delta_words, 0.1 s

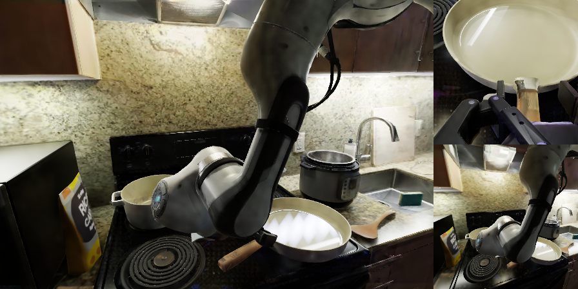R 120 387 503, 67 58 47, 59 -2 -81, 63. Camera 534, -1 26 97, 100 3 0

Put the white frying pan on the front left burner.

R right 2 down 31 away 2 cw 1 tipleft 2 close 4
